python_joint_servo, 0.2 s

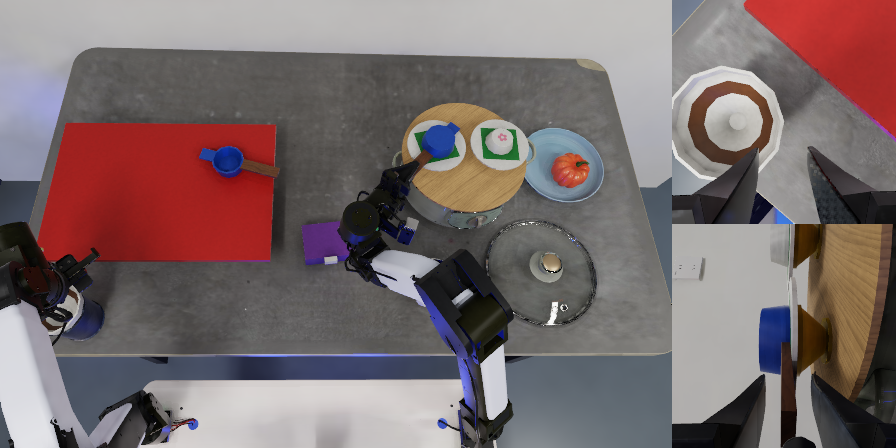R joints 37 118 60 66 79 84, 451 -180 180, 74 -67 0, -1 -1 -100, 27. L joints 28 67 64 -66 -4 -14, 216 427 184, 26 23 -94, 67 -74 0, 29. Camera -1 -3 993, 38 -3 -92, -1 -100 3
right.servo_j([0.648, 2.064, 1.054, 1.144, 1.372, 1.465])
right.gripper.move(0.027)
left.servo_j([0.484, 1.169, 1.125, -1.151, -0.068, -0.243])
left.gripper.move(0.029)

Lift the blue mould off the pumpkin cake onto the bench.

right.servo_j([0.668, 2.060, 1.047, 1.161, 1.401, 1.452])
left.gripper.move(0.028)
